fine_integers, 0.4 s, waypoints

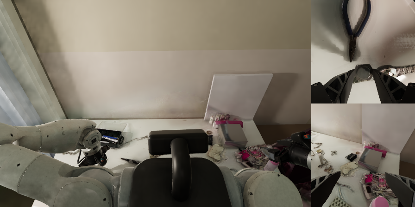R 252 -405 245, 76 30 -58, 38 -93 1, 80. L 291 324 46, -2 2 -100, -72 69 3, 31. Camera -191 43 876, 75 1 -67, -1 -100 -1
25226,-40460,24540,-26005,-5104,-13432,7960,29106,32380,4609,12335,-28836,-441,3077

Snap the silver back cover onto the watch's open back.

25226,-40460,24540,-26005,-5104,-13432,7960,28244,34353,4816,13011,-28549,-347,2699
